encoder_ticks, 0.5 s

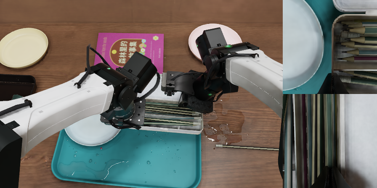R joints 15 109 75 -46 -21 -69, 357 -89 92, 7 40 -91, 100 -7 5, 5. L joints -35 103 70 -47 -8 -31, 312 61 91, 23 1 -97, -6 -100 -2, 2. Camera 1 -14 729, 52 5 -85, 4 -100 -4
2219,3284,2907,1523,1807,1260,5,1647,3218,2847,1516,1954,1699,2

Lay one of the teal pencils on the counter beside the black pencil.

2152,3198,2922,1387,1778,1185,2,1647,3218,2847,1516,1954,1699,0
